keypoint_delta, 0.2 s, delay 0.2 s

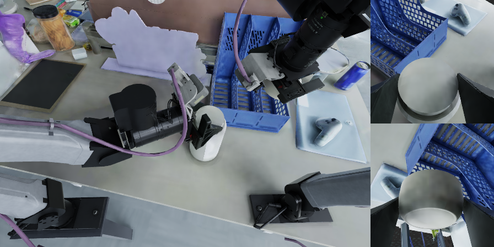R 240 304 333, -6 97 22, -41 -23 88, 83. L 70 367 272, 89 9 45, 45 0 -89, 75. Camera 555, 2 83 56, 100 -2 0

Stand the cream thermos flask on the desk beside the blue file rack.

R500500500483490536517509465 L503509502481506536518506462
